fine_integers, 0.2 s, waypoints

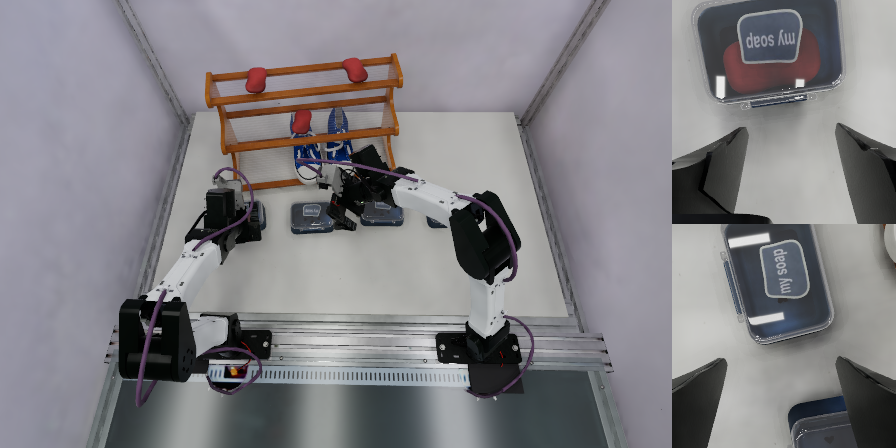R 346 41 73, 12 70 -70, 98 -17 -1, 93. L 289 301 65, 66 4 -75, 9 -100 2, 74. Camera -163 29 960, 47 2 -88, 2 -100 -1
34596,4065,7345,-19268,-16116,-8014,9342,28885,30084,6483,-29282,-1453,-11047,7367

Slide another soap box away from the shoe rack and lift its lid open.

34590,4087,7392,-19253,-16101,-8067,9418,28363,28694,8194,-30172,2176,-11886,7335
